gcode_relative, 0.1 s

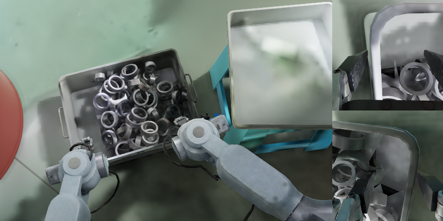R 449 -42 82, 36 4 -93, -89 -28 -35, 55. L 419 233 77, 36 3 -93, 92 14 36, 73. Camera 105 61 1195, 36 -5 -93, -15 -99 0

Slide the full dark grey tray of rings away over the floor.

T1 G91 G1 X6.0 Y0.6 Z4.7 A0.0 B-1.0 C-0.3 S53.2
T2 G91 G1 X5.9 Y1.7 Z4.6 A-0.1 B-1.0 C0.0 S70.7
